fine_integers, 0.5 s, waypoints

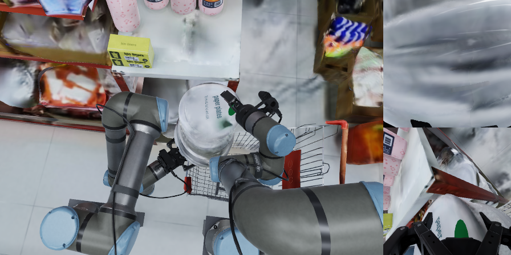R 480 -206 -46, 62 41 -67, -32 -65 -69, 88. L 365 -100 -291, 66 -74 -9, -75 -67 0, 88. Camera 88 -114 893, 28 3 -96, 12 -99 0
48048,-20577,-4638,-22974,7218,-6764,8760,36511,-9956,-29141,18073,-8051,16543,8760

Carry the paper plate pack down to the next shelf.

48379,-18733,-7639,-22797,6735,-6977,8760,36524,-8312,-32243,18246,-7852,16646,8760
